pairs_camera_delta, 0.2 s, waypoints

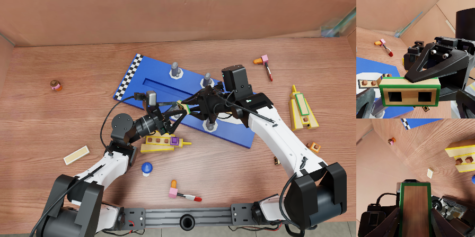R 26 -38 743, -86 8 51, 33 84 43, 31. L -1 -30 735, 87 -46 18, 35 32 -88, 89. Camera 909, 0 -36 -93

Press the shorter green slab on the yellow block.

R: position x=+0 y=-1 z=-4 rotation rx=+0.7 ry=-0.2 rz=+0.1 grip=-14 | L: position x=-26 y=+20 z=-1 rotation rx=-1.3 ry=+0.0 rz=+1.1 grip=+1
